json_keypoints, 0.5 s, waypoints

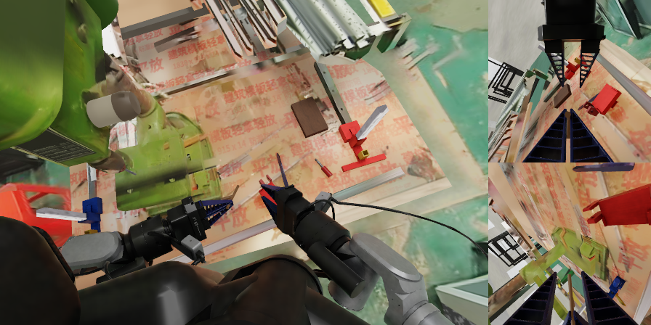R 193 -265 180, 76 30 -57, -64 24 -73, 36. L 189 -172 209, 9 -96 -25, -64 14 -75, 7. Camera 74 -247 843, 31 1 -95, -31 -94 -11
{"right": {"points": [102.1, -301.5, 249.1, 211.5, -271.6, 200.7, 175.4, -258.3, 159.9]}, "left": {"points": [178.4, -56.4, 239.4, 180.5, -170.3, 199.3, 197.8, -173.9, 219.5]}}

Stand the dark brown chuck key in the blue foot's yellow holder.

{"right": {"points": [123.3, -305.4, 222.3, 223.2, -312.3, 150.4, 190.6, -274.4, 123.8]}, "left": {"points": [180.8, 132.9, 239.6, 195.5, 22.6, 193.6, 211.1, 21.3, 206.1]}}
